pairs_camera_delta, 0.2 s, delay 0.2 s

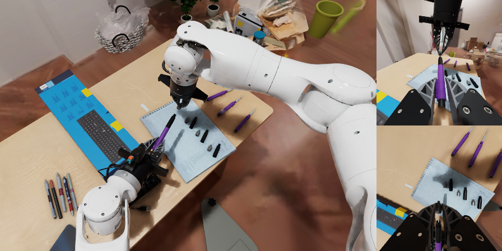R -27 -63 760, -9 41 91, 90 43 -10, 13. L -85 47 715, 41 -59 69, 90 37 -22, 16. Camera 763, 0 -53 -85

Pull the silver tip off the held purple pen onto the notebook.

R: position x=+1 y=-5 z=+20 rotation rx=+0.1 ry=-1.1 rz=+0.9 grip=-13 | L: position x=+0 y=+0 z=+0 grip=-16
